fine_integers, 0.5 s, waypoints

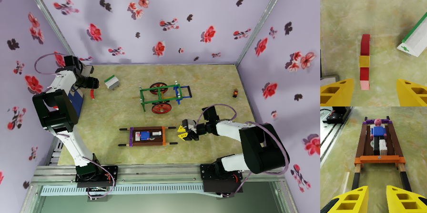R 184 -113 67, -2 90 -43, 100 3 0, 22. L 482 396 109, 45 -4 -89, -9 -100 0, 51. Camera -106 -5 847, 50 -1 -86, -1 -100 0
18434,-11314,6691,-15015,-15478,-9517,2175,48191,39642,10894,30305,-1363,7274,5127

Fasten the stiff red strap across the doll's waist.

18444,-11310,6704,-15014,-15479,-9519,2244,50824,41172,5337,30417,-1372,7008,3946
